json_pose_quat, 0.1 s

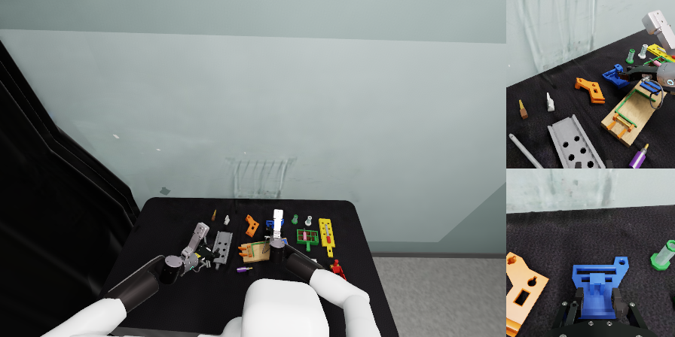R 616 -39 63, 83 -1 -56, -2 -100 0, 34. L 423 234 179, 66 -42 -62, -54 -84 0, 30. Camera -79 65 1197, 70 2 -71, 5 -100 3
{"right": {"position": [0.616, -0.039, 0.063], "rotation": [0.002, 0.885, -0.008, 0.466], "gripper": 0.034}, "left": {"position": [0.423, 0.234, 0.179], "rotation": [0.123, 0.864, -0.253, 0.418], "gripper": 0.030}}

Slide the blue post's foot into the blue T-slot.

{"right": {"position": [0.625, -0.039, 0.059], "rotation": [0.003, 0.884, -0.009, 0.467]}, "left": {"rotation": [0.122, 0.864, -0.253, 0.418]}}
